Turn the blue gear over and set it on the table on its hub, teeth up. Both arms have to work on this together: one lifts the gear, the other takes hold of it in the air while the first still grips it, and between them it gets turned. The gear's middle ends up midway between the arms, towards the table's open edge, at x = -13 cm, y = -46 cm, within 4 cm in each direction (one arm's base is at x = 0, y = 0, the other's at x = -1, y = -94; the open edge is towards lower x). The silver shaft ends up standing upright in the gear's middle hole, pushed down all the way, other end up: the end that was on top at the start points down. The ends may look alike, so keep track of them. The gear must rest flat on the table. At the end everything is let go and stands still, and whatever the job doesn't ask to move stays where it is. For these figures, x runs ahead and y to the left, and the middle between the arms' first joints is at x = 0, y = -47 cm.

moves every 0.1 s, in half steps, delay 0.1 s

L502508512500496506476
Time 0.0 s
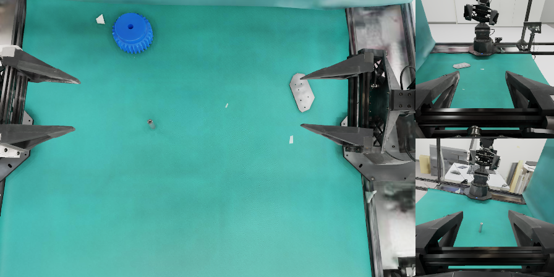C578 R540599288400505501500484599066 L455593283600503501501504400066

L502516527502490514476
L505532555502480527486
L508540575503474535500
L511544591503470541500
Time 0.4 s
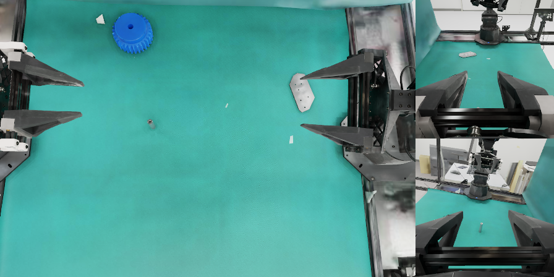C578 R540599288400505501500484599066 L456599288599515508507505400042

L510546598500468546500
L510548602495468550500
L511548606493470549500
L512552608491472549500
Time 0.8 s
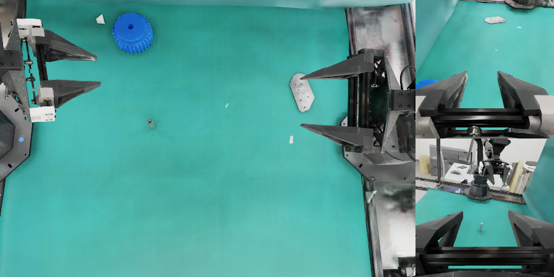C578 R540599288400505501500484599066 L458611305586544525523510403042

L512552608486474549500
L510554608482476548500
L510552610479478547500
L511550612477480545500
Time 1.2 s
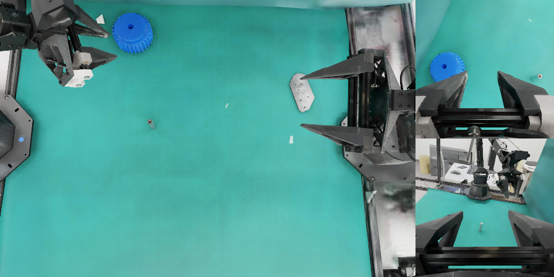C578 R540599288400505501500484599066 L460624324563572531534511407042

L512550610474482544500
L515554605472486538500
L515556600473488534500
L517552572483492520500
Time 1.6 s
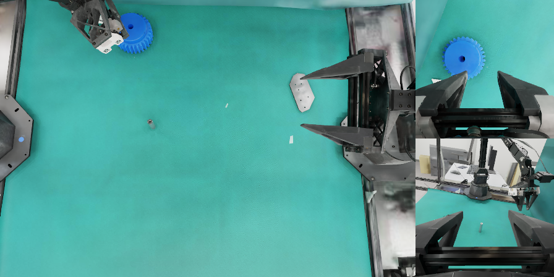C578 R540599288400505501500484599066 L462637342536591522541505409042

L520550548492496509500
L521530527
L521516519
L515496514504498494500
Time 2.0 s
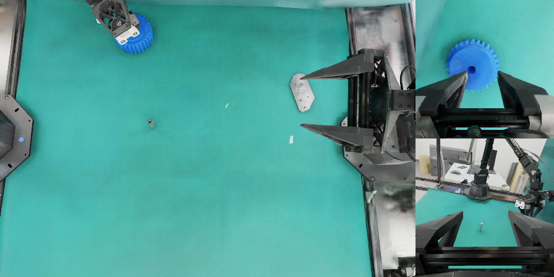C578 R540599288400505501500484599066 L464649350527595515543502410042

L512484511504500494500
L511478509504500494500
L509478508504500494500
L509476508504500494500
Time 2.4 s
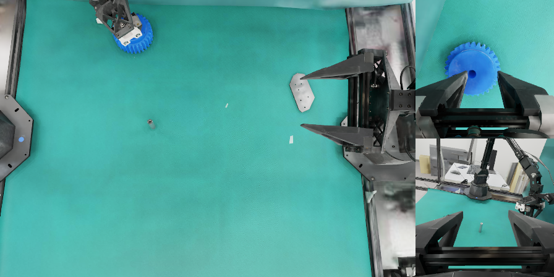C578 R540599288400505501500484599066 L465651350527595515543502410042

L509476508504498494500
L506478506
L506482504
L503486503
L503490501
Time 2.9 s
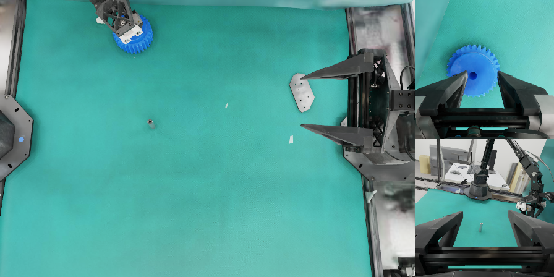C578 R540599288400505501500484599066 L465649351529594516543503410042

L503494501
hold
hold
hold
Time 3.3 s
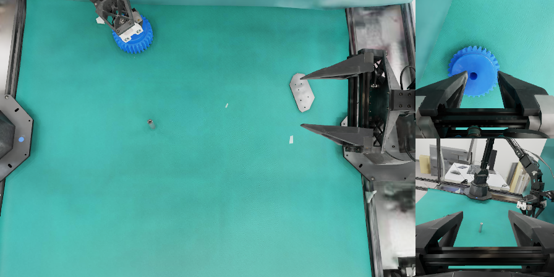C578 R540599288400505501500484599066 L466648351529594517543503410042

hold
L499506498500496500500
L499512496501490502500
L499520490499482503500
L499528484499480503500
L494528483497488503500
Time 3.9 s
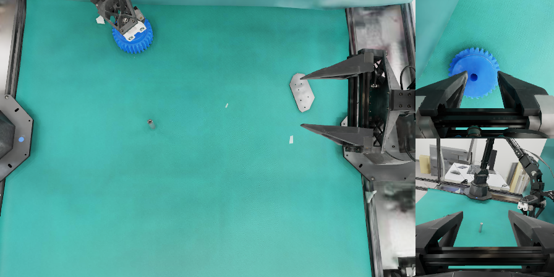C578 R540599288400505501500484599066 L467648352529593521552503414042

L491532486497494505500
L490534489497494505500
L490540489497494505500
L491538486496496506500
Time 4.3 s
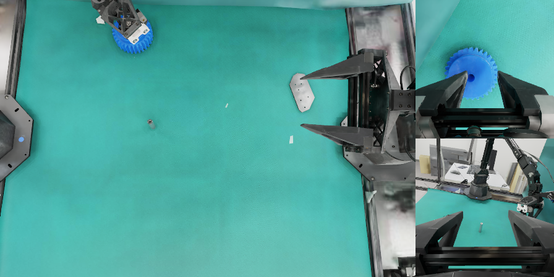C578 R540599288400505501500484599066 L467650351529593523557503418042

L489540487496498506500
L490540489496500508500
L491538490496502508500
L488532489496502508500
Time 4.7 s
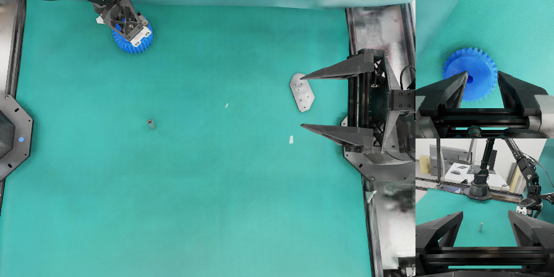C578 R540599288400505501500484599066 L467652351528593524558503419042

L489530487496502506500
L490528489496502506500
L490526489496502506500
L490524489496502506500
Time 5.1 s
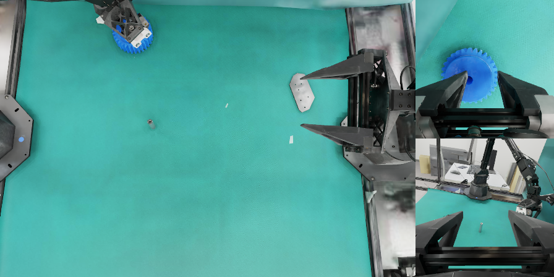C578 R540599288400505501500484599066 L467653351528593524558503419042

L488526489496502506500
L491520490497502505500
L496512493
L499506496
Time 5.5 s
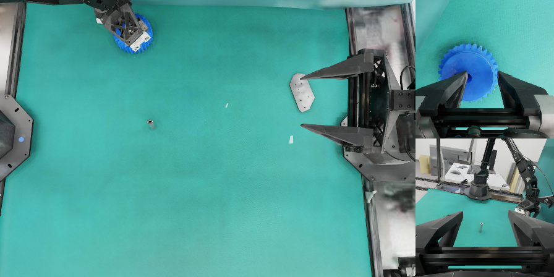C578 R540599288400505501500484599066 L466655350527594522558503419042

hold
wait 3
L496500499499500503500
L494502496497500503500
L492502494496500506500
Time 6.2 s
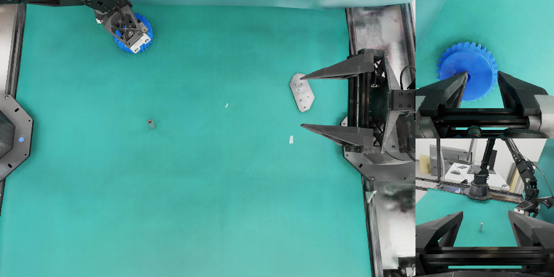C578 R540599288400505501500484599066 L466656350526594522557503418042

L492502494494500506500
L494504496491500511500
L498504501487498517500
L500506500483498520500
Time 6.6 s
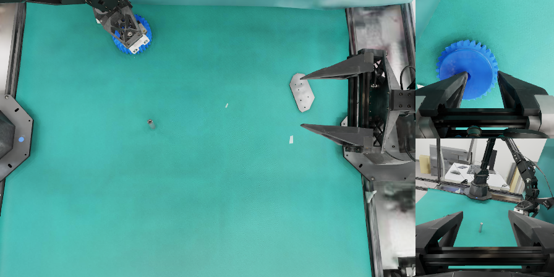C578 R540599288400505501500484599066 L465657349520596517557503418042

L498506501483498520500
L498506501487498517500
L498506501490498514500
L498504501494498508500
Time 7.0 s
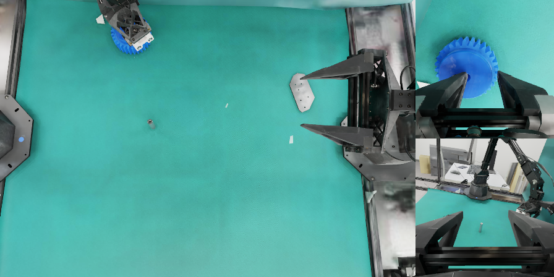C578 R540599288400505501500484599066 L465657349510599510556502417042

L500506500
L500506500
L498506501
L498506501
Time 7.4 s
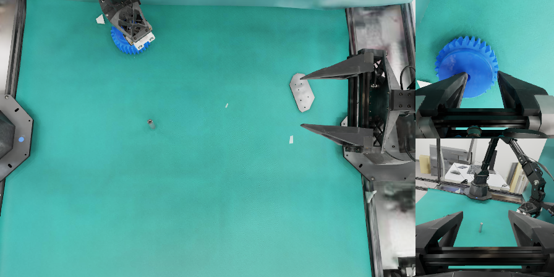C578 R540599288400505501500484599066 L465657349509599509557502418042

L500506500
L500506500
L500506500
L497506503498500501460
L496506506498500501460
L497506503496500501465
L498506501496500501465
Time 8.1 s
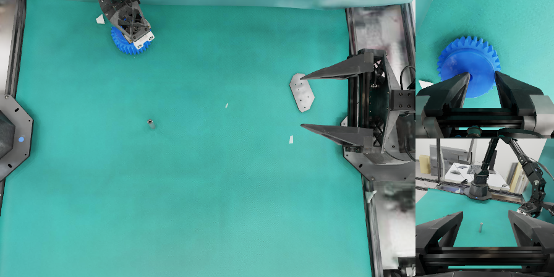C578 R540599288400505501500484599066 L464657349509599510557503418035

L499504503498500501465
L498504501
L498506501
L498504501
L498506501
L498504501
R496508506487502498500 L498490501
R491514511473504496500 L498476501
R484530522451510491500 L504446494
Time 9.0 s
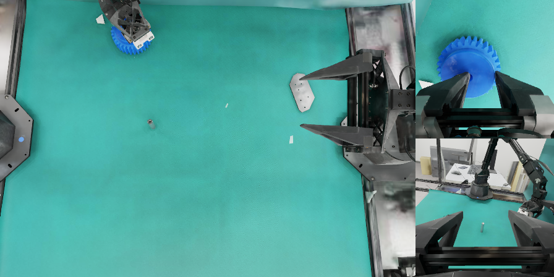C578 R540600288400506500500493600066 L464657349508599508556503417035

R477540533433516488500 L512416492501504496490
R473548540420522486500 L544402467510514484490
R470550543414524488500 L574398443515524476490
R468544544412528493500 L593412415516532472490
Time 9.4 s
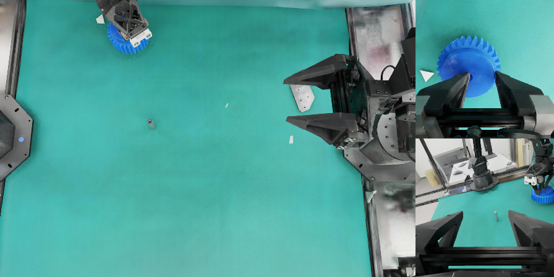C578 R536608291401516504509533594066 L465650345508599508553502416035

R466540545414530494500 L598422407515534470490
R465536543413530497500 L596426406515534470490
R465536543413532499500 L593428409515532468490
R465534543420534499500 L591428410513530468490
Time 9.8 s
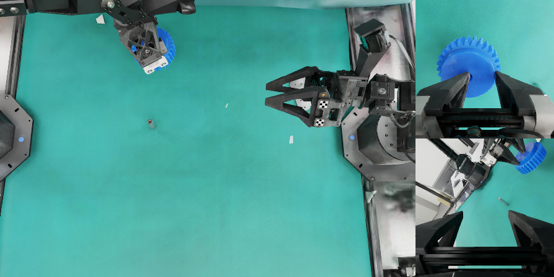C578 R530617297404528510529582549066 L482640325525596511533502406035

R465534541422534500500 L591424412510528467490
R455530538441528500500 L582428423509522470490
R447522536461520502500 L573428434507520470490
R450510527484510503500 L557436456505514475490
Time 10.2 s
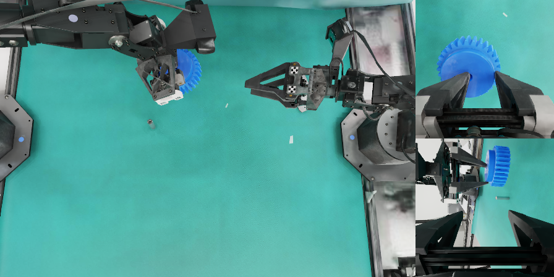C578 R523624302408536513537593506066 L494635309538592510518503402035

R459498517497504505500 L543444471504508480490
R475488512502502506500 L529452491503504484490
R486484509504502505500 L521458500502500487490
R494482506504500505500 L516462503503500489490
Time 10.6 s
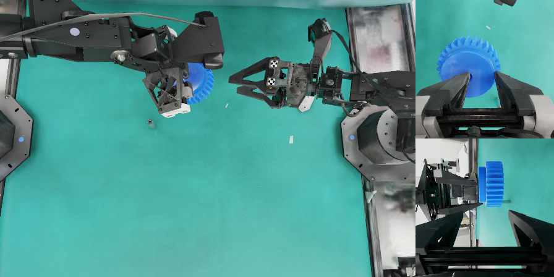C578 R518626304408536514537593502066 L498632306542590509515503401035

R495480504506500504500 L515462501503500489490
R495480504504500505500 L515462501503500489490
R495480504504500505500 L514462504501500491490
R497484503 L511466503501500491490
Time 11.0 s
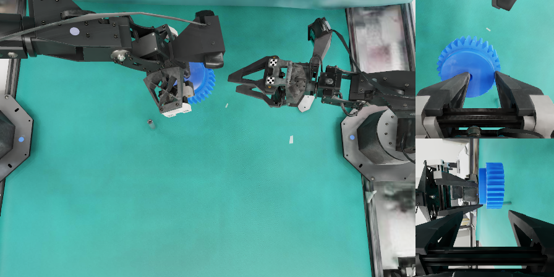C578 R518626304408536515536593502066 L498631306544589510515504401035

R498488501 L506476500
R498490501 L503488501
R501494502 L502494499
hold
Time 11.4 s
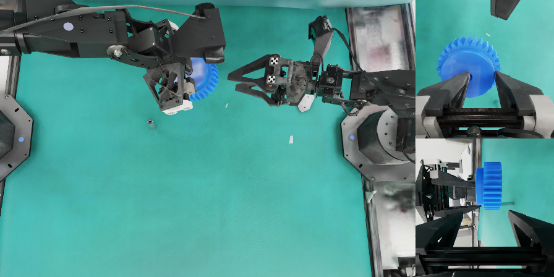C578 R517624304407534515535594503066 L499628306546588510515504401035

hold
hold
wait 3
R488508508
R475516514
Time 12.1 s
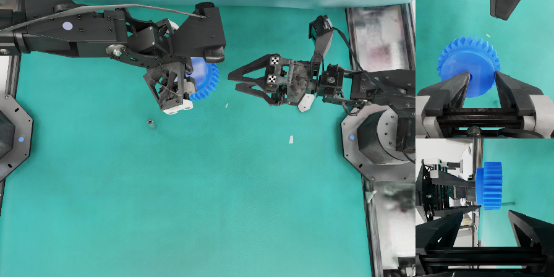C578 R517624304407534515535594504066 L500627306547588510515504401035

R461522517500502500500
R457524516
R462520512
R468516510
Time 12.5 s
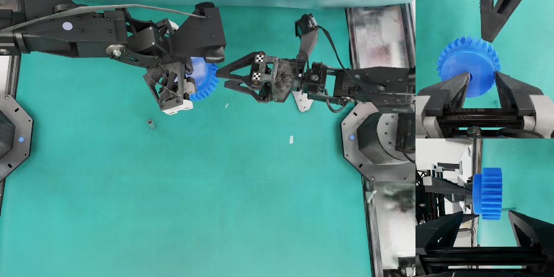C578 R511627307407534515535594504066 L500627306547588510515504401035

R471512509
R475510506
R480510504
R483510506
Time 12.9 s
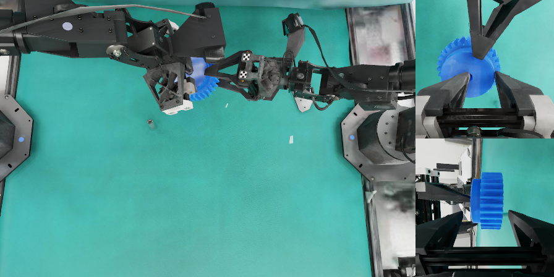C578 R506629308407534515535594505066 L500627306547588510515504401035

R485508505
R482506504
R484508503
R490506501497502499460
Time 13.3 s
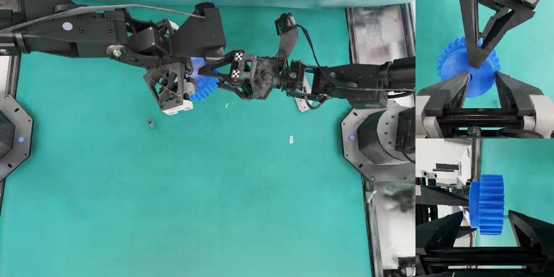C578 R504630309407534515535594505066 L500627306547588510515504401035

R494502500498502501460
R497502499498502501460
R497500497498500501460
R497502497498500501460
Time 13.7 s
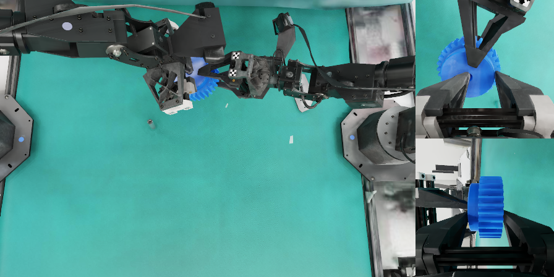C578 R503630310407534516535594504047 L500627306547588510514504401035

R497500499498500501460
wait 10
L501502497500500500506
L501502496
L503500495500500500514
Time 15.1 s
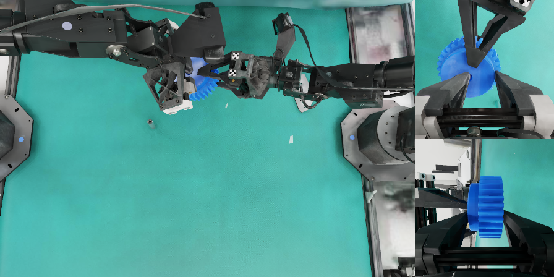C578 R503630310407534516535594504047 L499627306547588510514504401035

L501500497500500500505
hold
R499494496
R499494498 L496508501
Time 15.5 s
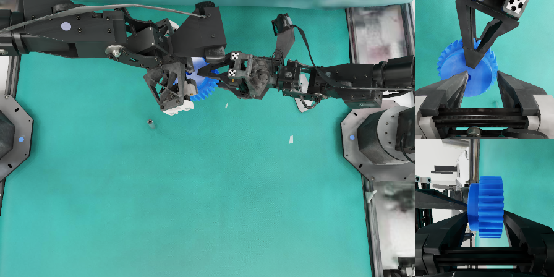C578 R503631310408535516536593503047 L500626306547587510515504401041

R499494498 L498508501
R499494498 L497508499
R499494498 L489490497
R499494498 L480472496
R499494498 L471446495
R499496498 L464430493
